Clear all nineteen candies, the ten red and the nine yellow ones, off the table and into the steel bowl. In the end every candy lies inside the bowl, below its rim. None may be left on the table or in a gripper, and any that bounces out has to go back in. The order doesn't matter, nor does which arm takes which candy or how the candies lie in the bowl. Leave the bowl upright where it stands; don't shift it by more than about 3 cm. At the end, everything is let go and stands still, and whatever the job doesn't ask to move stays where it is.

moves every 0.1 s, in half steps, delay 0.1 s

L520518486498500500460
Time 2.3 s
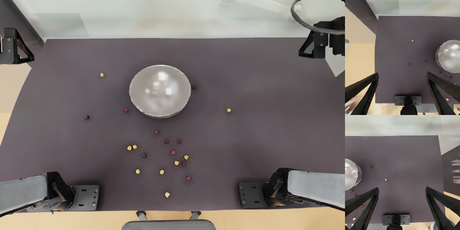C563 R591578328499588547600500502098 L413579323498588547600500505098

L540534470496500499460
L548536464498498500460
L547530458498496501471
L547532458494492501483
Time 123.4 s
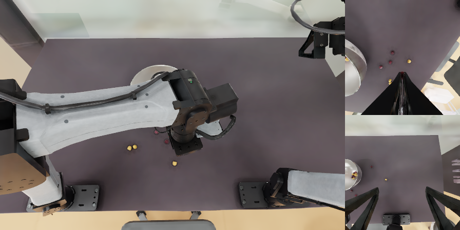C563 R592578328499588547600500501098 L511626289501600503530502405007

hold
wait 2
L492496527
L483492556
L478490567
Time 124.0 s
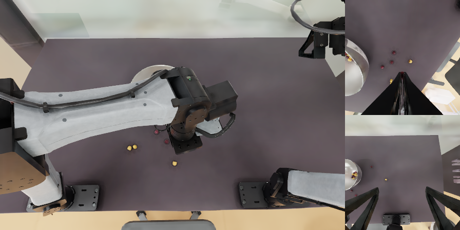C563 R592578328499588547600500501098 L510625293502600504531503405007

L475492570502502500500
L476498568
L475500562500506502500
L476504566500506502500
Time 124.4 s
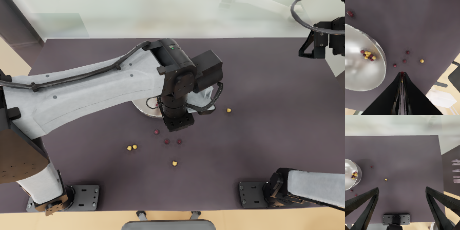C563 R592578328499588547600500501098 L506620306505600506533504406007

L474510568500506502500
L477514564499506504500
L479528565497506503500
L480540567497508503500
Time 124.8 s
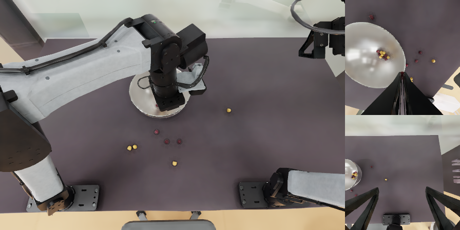C563 R592578328499588547600500501098 L502618318507599509533506406007

L482544559497506505500
L488558559498506501500
L495568558498506500500
L493574548496506501500
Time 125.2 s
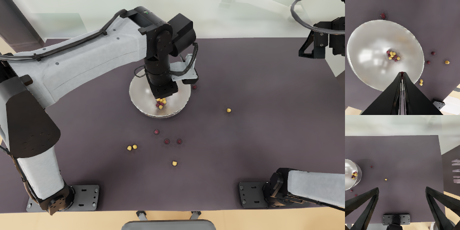C563 R592578328499588547600500501098 L499622330509599512533509406006

L486586542493506504500
L485592536492506506500
L482596531490504506500
L485582513488504507500
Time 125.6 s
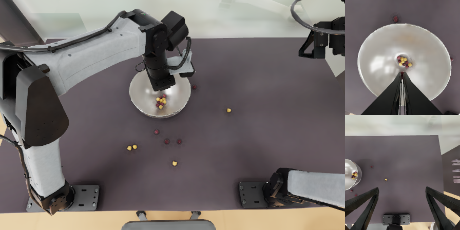C563 R592578328499588547600500501098 L498630340510598516532512406006

L486574505488504507500
L491570504488504506500
L490570506488502506500
L489572504486502505500
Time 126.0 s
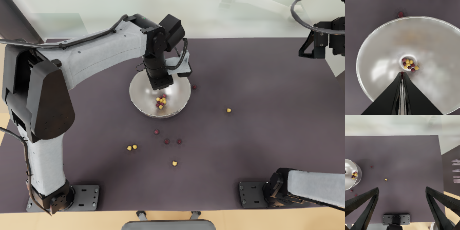C563 R592578328499588547600500501098 L496634344509598516531512406006

L492566500486502505500
L495560497489502504500
L497556497489502502500
L497554497489502502500
